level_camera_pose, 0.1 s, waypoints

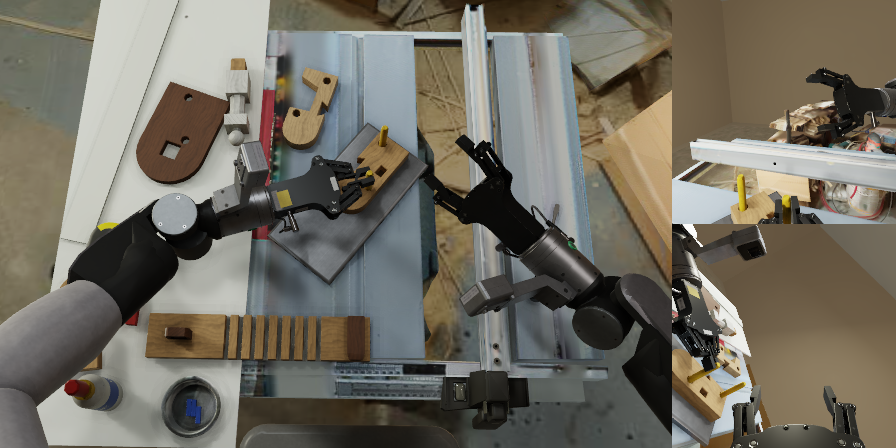R 142 740 333, -69 -8 72, 39 -87 28, 69. L 40 843 361, 95 7 30, 31 -1 -95, 9. Camera 909, 0 95 33, 100 0 0
R536685333431492572539413528069 L510711340595507530531499405009

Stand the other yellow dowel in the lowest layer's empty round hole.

R536685333431492572539413528070 L510711340595507530530499405058
